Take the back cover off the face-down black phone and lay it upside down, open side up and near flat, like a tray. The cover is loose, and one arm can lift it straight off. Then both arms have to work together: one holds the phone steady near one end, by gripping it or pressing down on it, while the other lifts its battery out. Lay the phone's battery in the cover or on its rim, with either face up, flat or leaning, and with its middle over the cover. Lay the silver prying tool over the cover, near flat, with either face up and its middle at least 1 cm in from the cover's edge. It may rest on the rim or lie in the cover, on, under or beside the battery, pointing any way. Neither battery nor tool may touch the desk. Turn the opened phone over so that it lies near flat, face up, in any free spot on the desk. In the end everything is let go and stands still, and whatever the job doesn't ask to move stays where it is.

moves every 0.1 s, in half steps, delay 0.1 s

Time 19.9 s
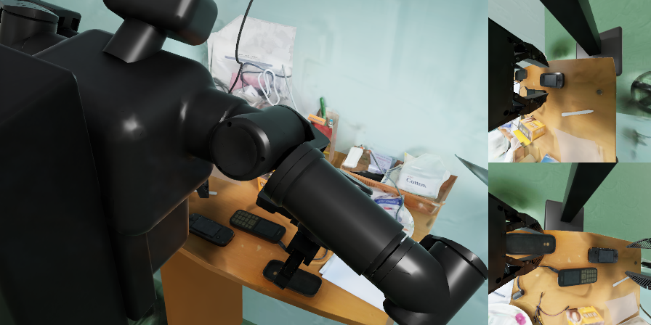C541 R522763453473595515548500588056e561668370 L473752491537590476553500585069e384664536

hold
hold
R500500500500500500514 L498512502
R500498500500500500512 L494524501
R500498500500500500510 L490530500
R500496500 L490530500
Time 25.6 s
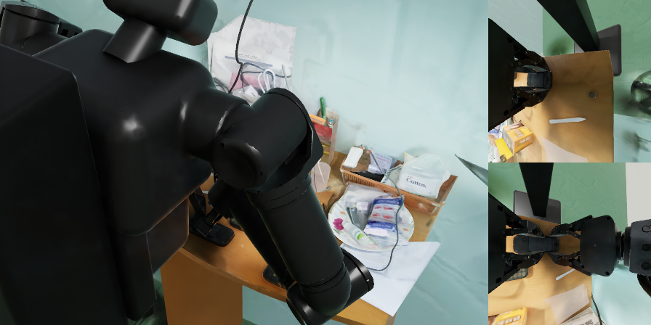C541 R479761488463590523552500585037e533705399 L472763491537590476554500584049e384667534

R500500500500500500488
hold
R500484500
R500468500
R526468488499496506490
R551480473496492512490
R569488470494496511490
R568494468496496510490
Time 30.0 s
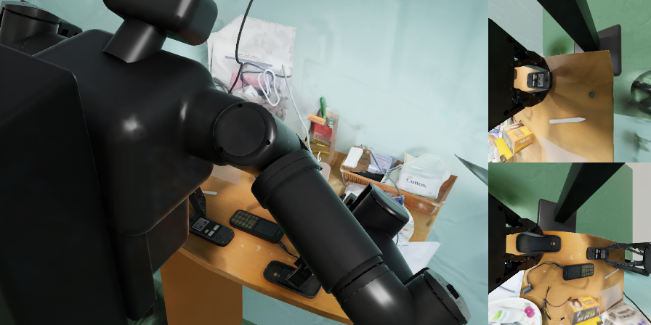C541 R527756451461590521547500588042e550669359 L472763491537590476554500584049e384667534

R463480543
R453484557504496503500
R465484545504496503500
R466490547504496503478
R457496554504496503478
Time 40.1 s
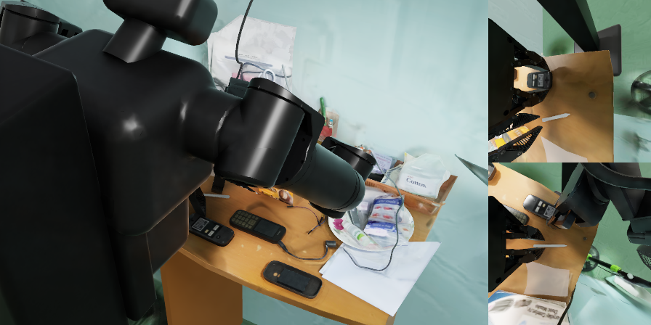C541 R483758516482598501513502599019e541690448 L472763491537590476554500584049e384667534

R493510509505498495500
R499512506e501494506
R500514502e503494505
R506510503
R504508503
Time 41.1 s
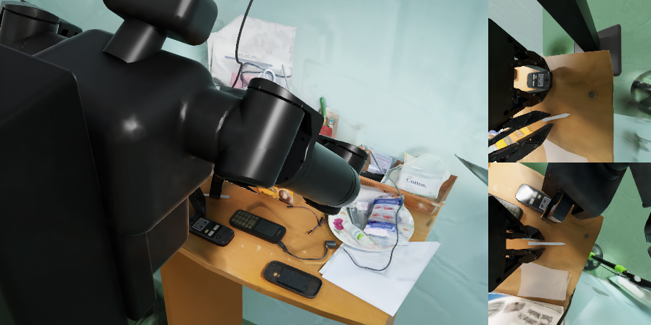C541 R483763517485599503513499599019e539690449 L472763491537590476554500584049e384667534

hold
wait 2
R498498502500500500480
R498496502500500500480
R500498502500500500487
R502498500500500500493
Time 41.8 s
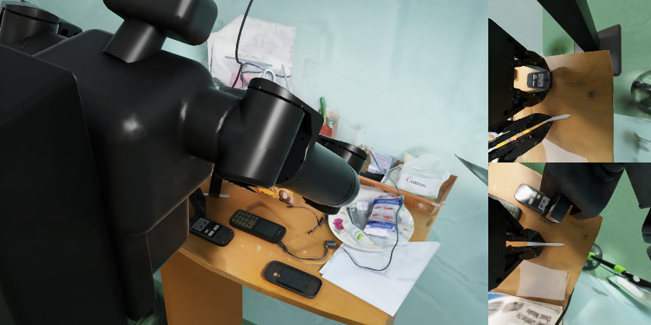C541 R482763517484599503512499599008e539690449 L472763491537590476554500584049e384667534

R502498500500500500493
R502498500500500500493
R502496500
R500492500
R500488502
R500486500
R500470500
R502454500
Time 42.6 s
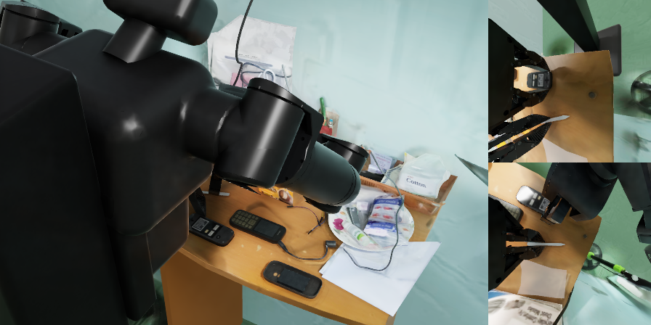C541 R482760517484599502512500599008e541689449 L472763491537590476554500584049e384667534

R525458484502506500493
R546468465504510503493
R556478452503514505493
R533486467502508502493
R530494462502506500493
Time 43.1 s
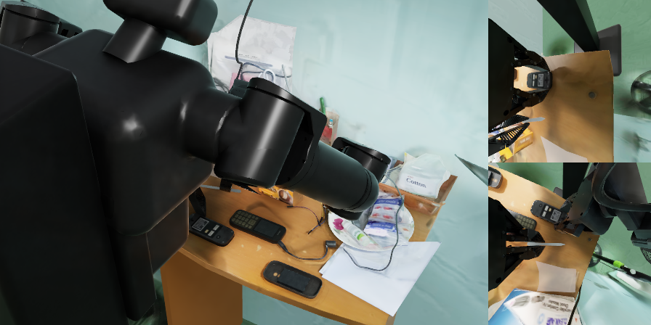C541 R491753510483598506520497598008e549688441 L472763491537590476554500584049e384667534

R536496451504508501493
R546500438504510501493
R531498458502506500493
R527498456
R530496448502504498493
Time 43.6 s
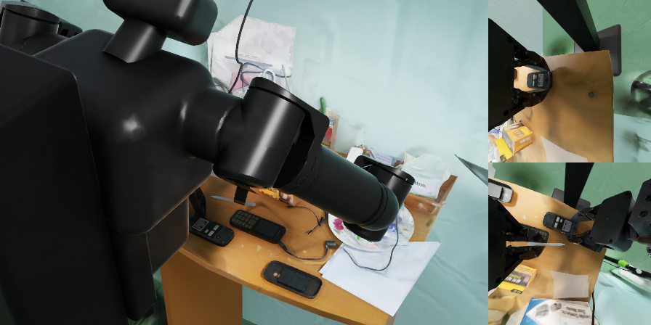C541 R499752499483598509524495597008e556687429 L472763491537590476554500584049e384667534

R538498435503504496493
R523500453
R523498453500502498493
R529496444
R535496433498504498493
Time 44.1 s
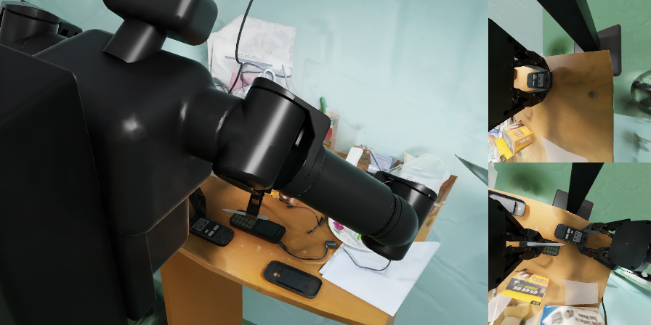C541 R507752485485598511526493596008e562684416 L472763491537590476554500584049e384667534

R523496453
R525496455
R533496446498502500493
R539498433
R525498455498502500493e505480444
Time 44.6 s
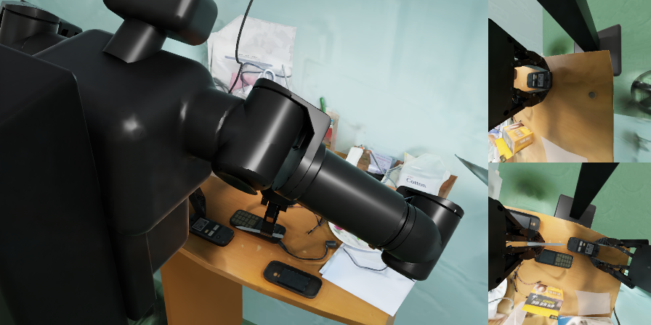C541 R515751471486599509528495596008e567677401 L472763491537590476554500584049e384667534

R527500454498504500493e503476444
R531504442496504501493
R542506436496506499493
R531502456
R528508460496504499493
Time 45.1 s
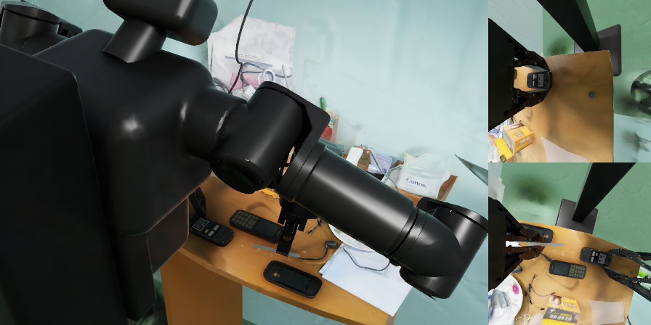C541 R522752459487599508531497595008e569667386 L472763491537590476554500584049e384667534

R530516460496504501493
R534516461496504501493
R531514468
R524510475498504500493
R517508480
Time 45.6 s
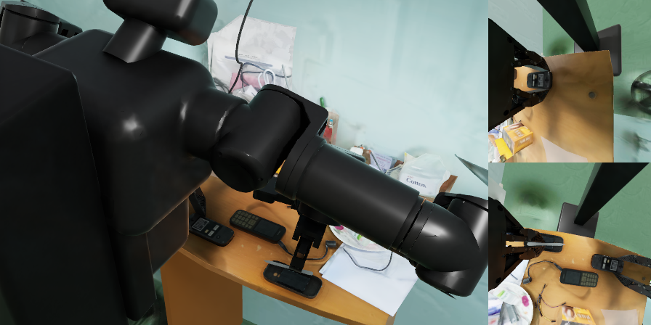C541 R528755451485599505534500594008e571658380 L472763491537590476554500584049e384667534

R509512491
R505516497
R500516500
R500514500
R500512500
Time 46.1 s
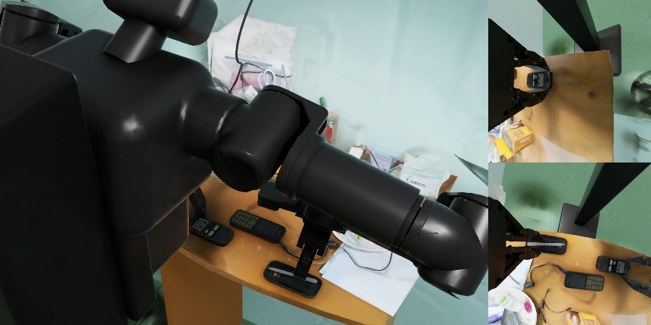C541 R530758450485599505535500594008e571657379 L472763491537590476554500584049e384667534

R500512500
R500512500
R498510500
R500506500
hold
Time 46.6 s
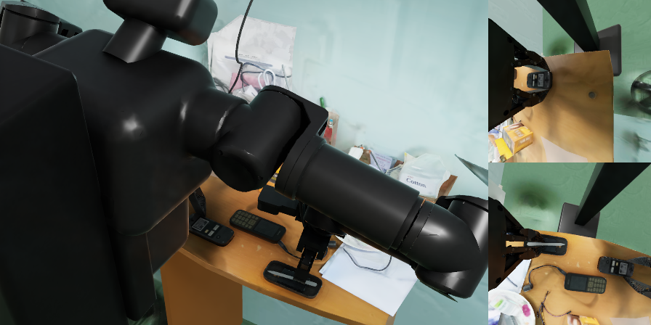C541 R529760449485599505535500594008e570658379 L472763491537590476554500584049e384667534

hold
hold
R500498502500500500514
R500498502500500500513
R500496502500500500511
R500496500
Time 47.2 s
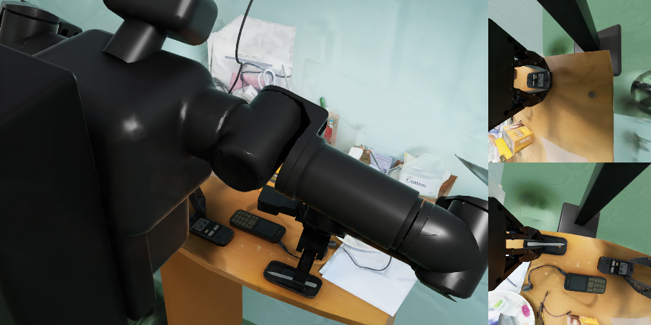C541 R529760450485599505535500594018e570657379 L472763491537590476554500584049e384667534

R500476500 L500482500
R502456500 L500464500
R499456508503500509500 L509454497499500496490
R494468515508500515500 L513456494495500491490
R501476522510500516500 L512458490493500491490
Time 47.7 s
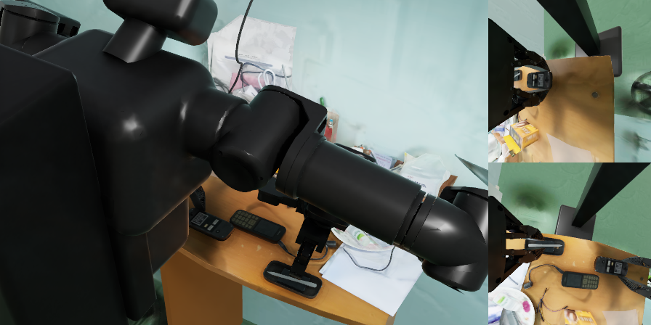C541 R527753451478597508535500594019e571651378 L473756490539589474554501584049e382664535

R498478516507500517500 L510458489493500491490
R497476520510502524540 L519446483490498484490
R497472522512502526540 L526436476485498479490
R506480515509502518540 L519450481488500484490
R500480516511502522524 L523454481486498484490
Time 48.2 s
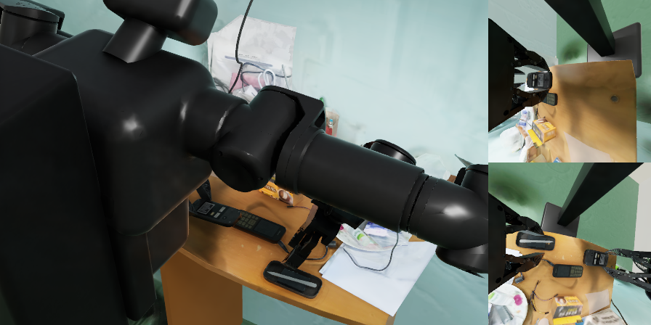C541 R524747455458590516535500594058e572642377 L477744486550580467553502585049e375660533

R491474517513502530513 L532446477483498479490
R501486508507502519505 L521462483488498486490
R501486506507502519500 L521464483488498484490
R486472510512502530500 L532448475483498477490
R495484503507502521500 L519466485488498486490
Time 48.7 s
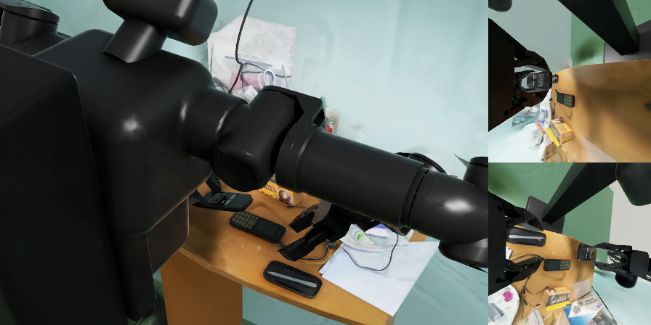C541 R521740459439575526536498593070e572640376 L485731480563565458553504585049e370659531

R496484501507502521500 L520464489488498486490
R487470506512502530500 L531448483483498479490
R494482501507502521500 L522462487488498484490
R492480499509502522500 L520462489488498484490
R488462502513502530500 L531442485486498476490
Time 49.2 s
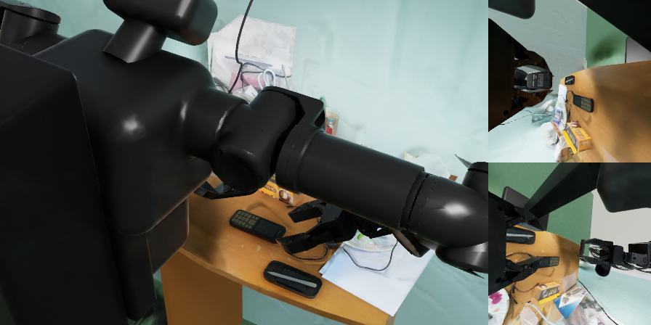C541 R519733461426558534539496592070e572643376 L491720477572550452552506585049e367659529

R488458500515502535500 L533434485484498471490
R490456502515502535500 L529436484484498471490
R490454500515504537500 L523440485484498473490
R490452498515504537500 L521442485484500471490
R488452496515502535500 L518444487486500472490
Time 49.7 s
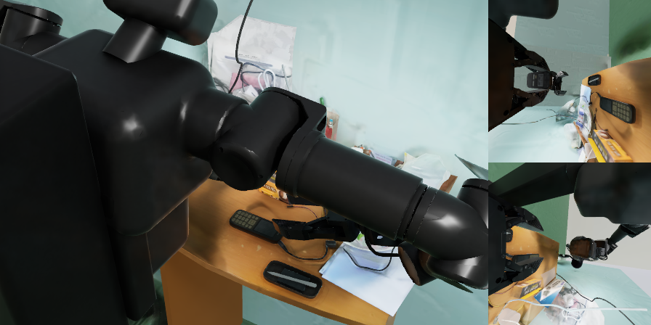C541 R517720463413525543543496590070e571651376 L499703473583522448552503585049e366661527

R488448498517502535500 L516448486486500472490
R488446500517504535500 L512452486484500471490e506538487
R488448498517504535500e479548493 L512458486484502471490e510544485
R488448498517502535500e475552492 L510472489487500480490
R488448500517504537500 L507482493490500486490
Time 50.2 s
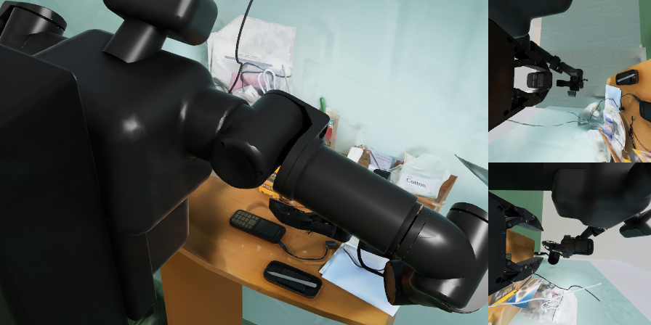C541 R515705464412490547548496588070e567662376 L502691471585495447553500585049e368667525

R488448502519504537500 L505490497495500493490
R488450502519502535500
R490474500511500520500
R490476500509500520500
R494468501512500524500
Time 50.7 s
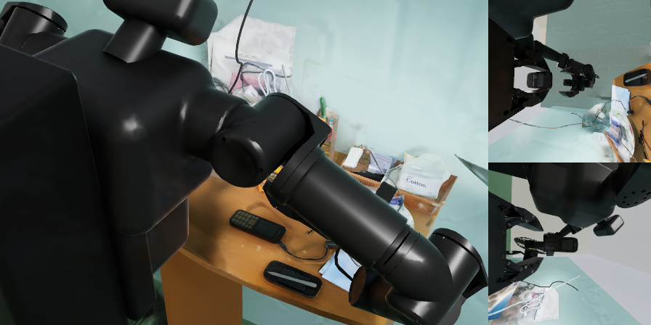C541 R513695465420463547552498586070e562673376 L502689470585492447553500585049e369670524

R490470500513500522500
R492476501511500518500
R492478499509500518500
R492482499508500515500
R492486499506498511500
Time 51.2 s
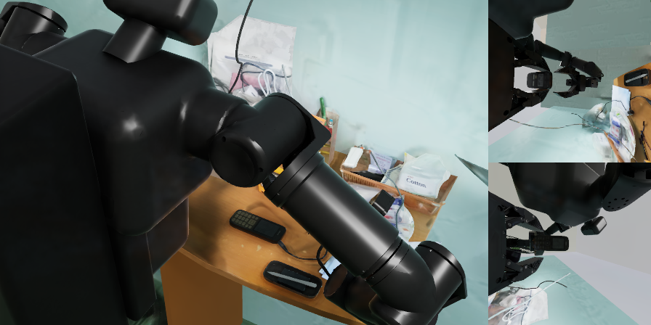C541 R512689466429446544553500585070e558679378 L503689470585492447553500585049e369670524

R494488499505498509500
R496488497505498509500
R494488497505500509500
R494488499507500509500
R496490499505498507500
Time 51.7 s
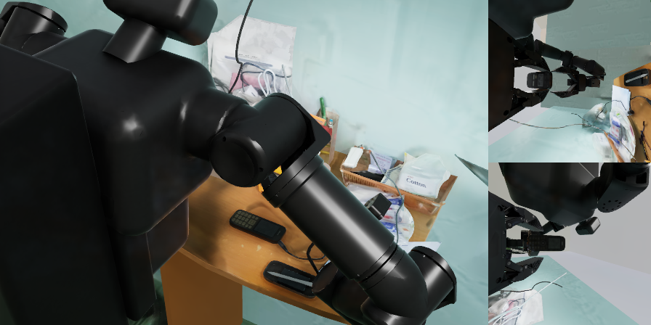C541 R512686466433439542553500585070e556682378 L503689470585492447553500585049e369670524

R496494497
R496496497
R496498497
hold
hold
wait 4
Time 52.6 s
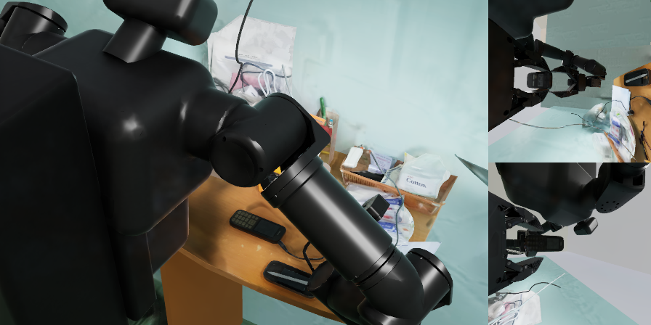C541 R511686466434437541553500585070e555683378 L503689470585492447553500585049e369670524

hold
R489482506
R477464515502500502500
R477460521
R473466520
R484480514500502500467
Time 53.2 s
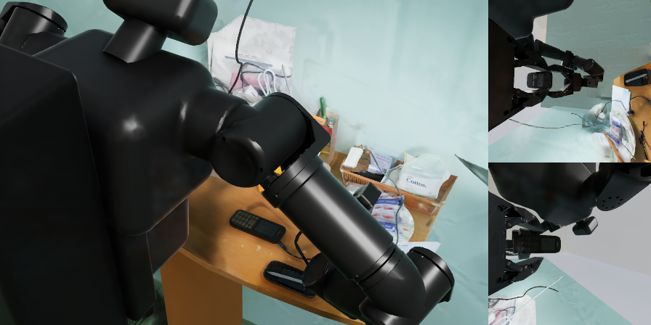C541 R505679469434437540552500585070e556682379 L503689470585492447553500585049e369670524

R497492508500502500467
R503498505498502500474
R504500503498502500488
R502500502500500500488
R502500502500500502488
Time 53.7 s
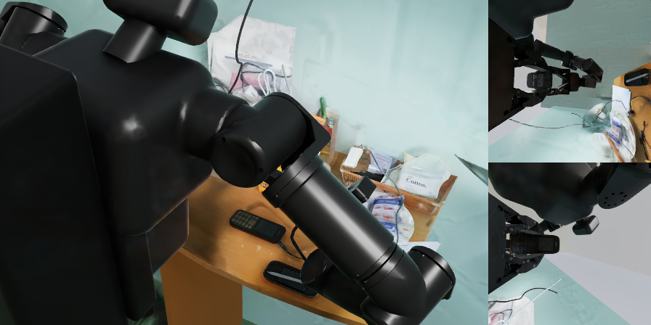C541 R505678469434437540552499585050e556682379 L503689470585491447553500585049e369670524

hold
hold
hold
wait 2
L498502500500500500521
L498502502500500500521
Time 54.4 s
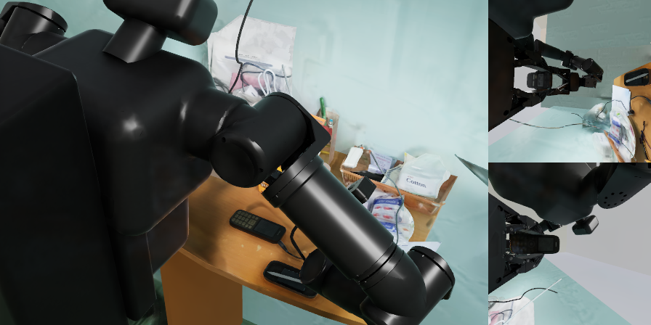C541 R505678469434436540552500585050e556682379 L503689470585492447553500585051e369670524

L496502501500500500518
L493500505500500500507
R513512494 L493500505
R526524486 L495500505
R514532490495500491490 L495498503
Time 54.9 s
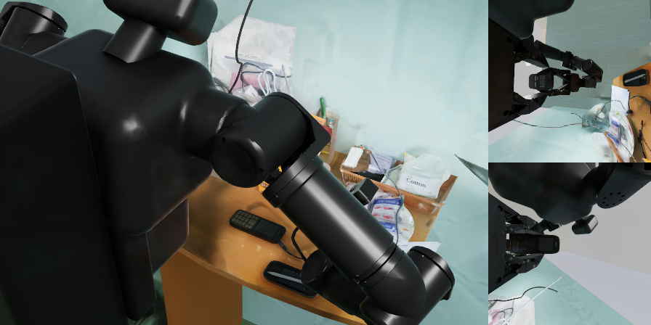C541 R507680468435436540552500585050e556681379 L501690471584492447553500585069e368669524

R498532498491500482490 L493498505
R498532502487500480490 L493498505
R497532504487500480490 L495498503
R491540507484500475490 L493496503
R486548510480498471490 L489494504
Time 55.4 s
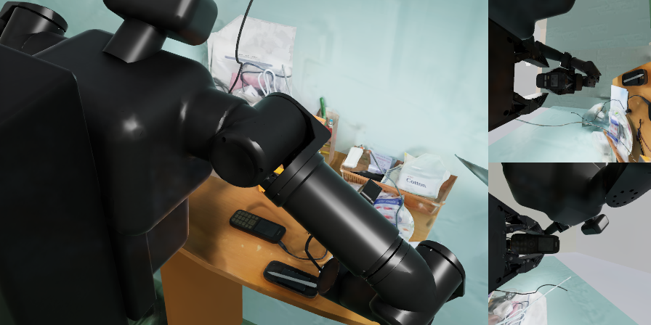C541 R505689468425453546552501586050e559676377 L500690472585492447553500585069e367668524

R486552514481498469490 L487492504
R483550516481498467490 L489490504500498500500
R481550517481498469490 L490490502
R483550518481498469490 L490490502500498502500
R483550518481498469490 L489490504
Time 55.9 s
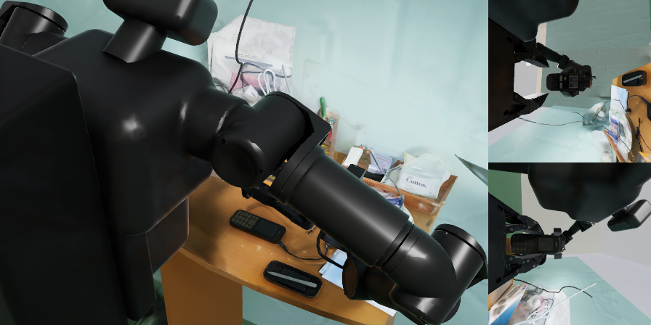C541 R500703472415485550551503586050e564668377 L497688472585493448552500585069e364665523

R483550516481496467490 L491488505
R483550516481496467490 L491488505
R485550516483498469490e509478497 L491488505502498500500
R488550514483498469490e507484497 L491488507
R488552510481498469490 L491488509
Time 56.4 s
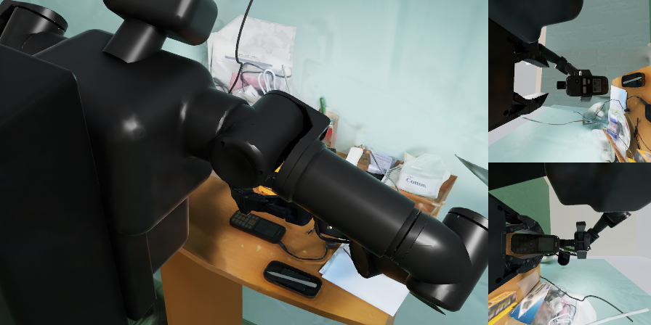C541 R496718476414519548550505587050e568662377 L495686473586494449551501586069e361662522

R489552508483498469490 L491490509
R491548509483498467490 L491488509
R493548507483498467490 L491490509
R495544505485496467490 L493490509
R497542504485498467490 L493490509
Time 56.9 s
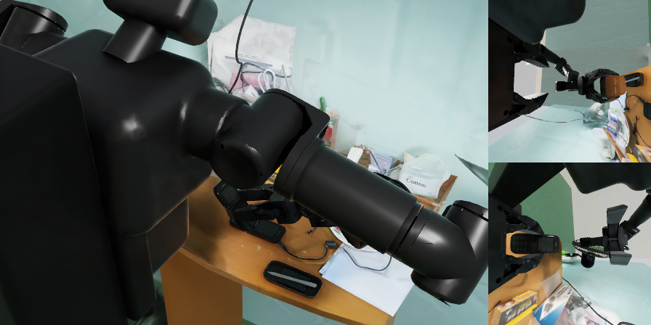C541 R494734476424552539549507587050e569661379 L493685475586494449551501586069e359659521

R497540504487498468490 L491490509
R496538499487498468490 L491492509
R496538499487498468490 L491492509
R496534497487498468490 L490492511
R495534493487498468490 L490492511500502498500
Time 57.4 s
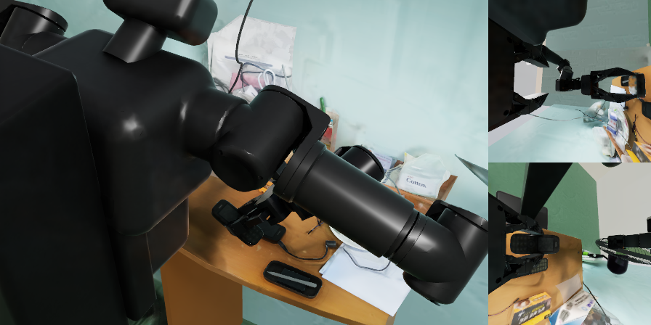C541 R495746475444578529551504586050e568669386 L490684477586494449551501586069e357657521

R493534491487496470490e479566547 L490494511
R492536489485496469490e474568561 L492498513500500498500
R489530490488498476490 L494500511
R489522492493496483490 L496500510498500498500
R497522491493496483490 L497500508
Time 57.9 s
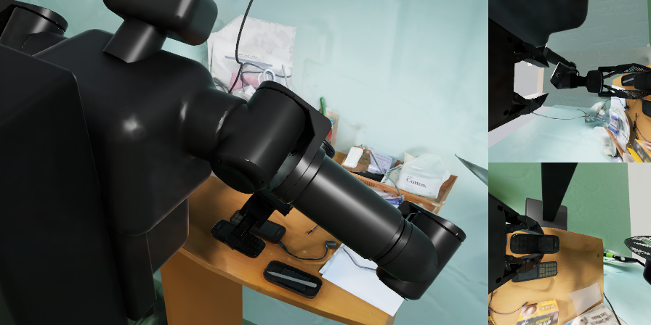C541 R496755472466592519551501586050e563682398 L488683479585492448552500585069e356656520

R498522490493498483490 L497500506
R495512495496498489490
R496512501 L498500502
R501514506
R503516505 L497502504
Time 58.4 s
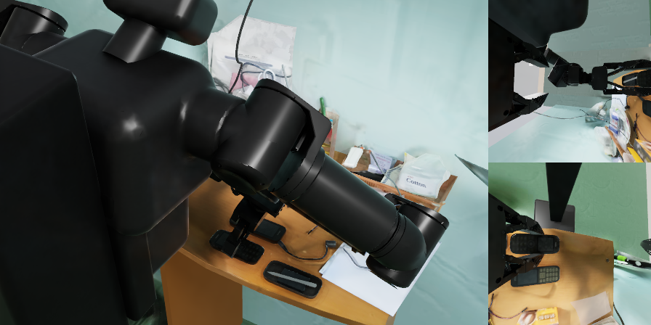C541 R495759471473595515550501587050e562685405 L488683479585492448552500585069e356656520

R502514502
R502512502
R502512500
R502512502 L500500502500502498500
R502512500
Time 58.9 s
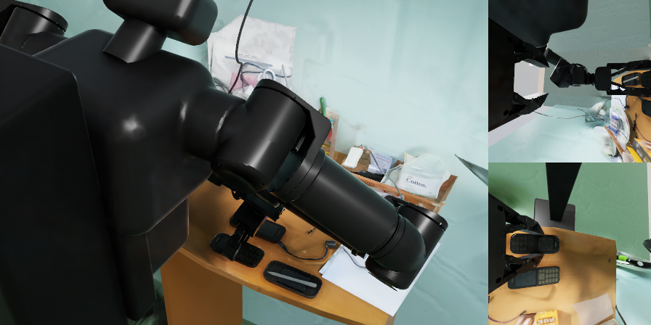C541 R495762471473595515550501587050e561686404 L488683479585492447553500585069e356656520

R502506500
hold
hold
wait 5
R500500502500500500517
R500498502500500500517
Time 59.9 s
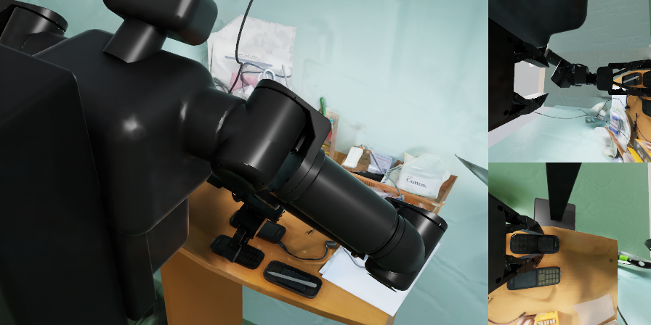C541 R495763471473595515550500587051e561686404 L488683479584491447553500585069e356656520

R500496500500500500514
R500496500500500500506
R502474500
R506454499
R526426488
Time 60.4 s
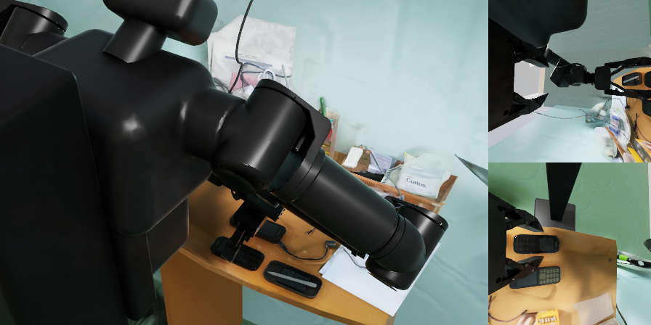C541 R496759470474595515550500587065e563683402 L488683479584491447553500585069e356656520

R548412475
R568410468
R572414467
R544448478
R515482492
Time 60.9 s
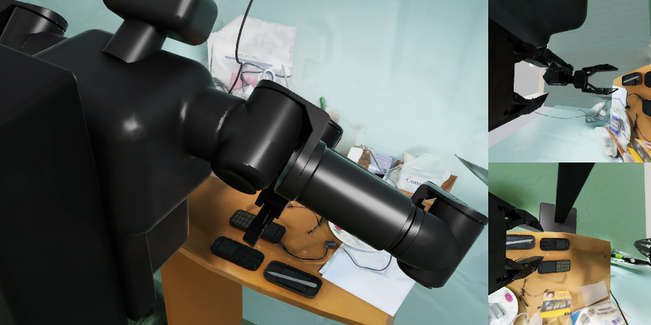C541 R509740464474595516550499586065e570671394 L488683479584491447553500585069e356656520

R495498495
R497500495
R499500496
R498500498
hold
R496500497
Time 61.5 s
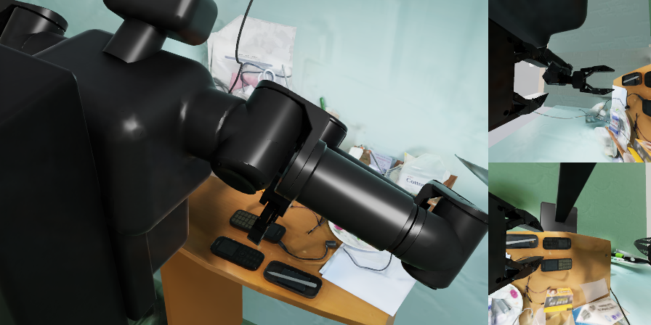C541 R509740464474595516550499587065e570669392 L488683479584491447553500585069e356656520

R496498497
R498498498
hold
hold
hold
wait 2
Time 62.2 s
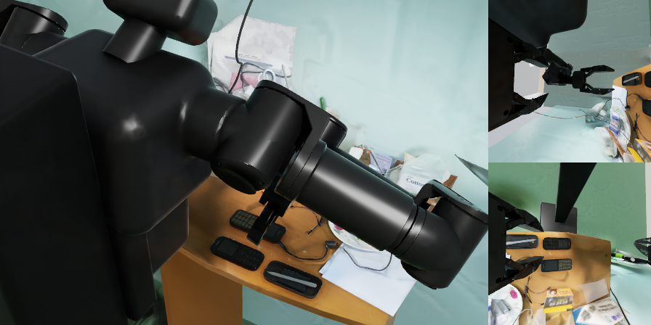C541 R509739463474595515550500587065e570669392 L488683479584491447553500585069e356656520

hold
hold
hold
hold
hold
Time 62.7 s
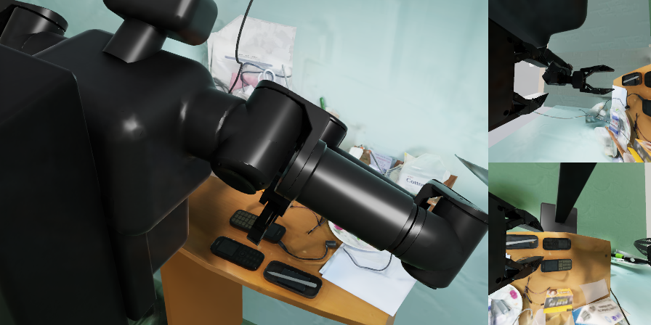C541 R509739463473595515550500587065e570669392 L488683479584491447553500585069e356656520

hold
hold
hold
